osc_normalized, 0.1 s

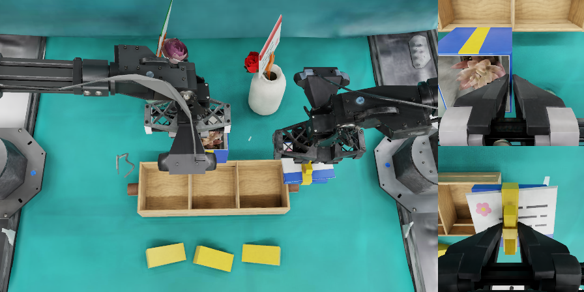R -13 -184 156, 0 0 -100, 0 -100 0, 16. L 43 44 151, 0 4 -100, -1 100 4, 3. Camera -222 0 827, 33 -2 -94, -1 -100 2

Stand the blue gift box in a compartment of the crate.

[0.000, 0.000, 0.000, 0.000, 0.000, 0.000, 1.00, -0.121, -0.005, -0.002, 0.000, 0.000, 0.007, 1.00]
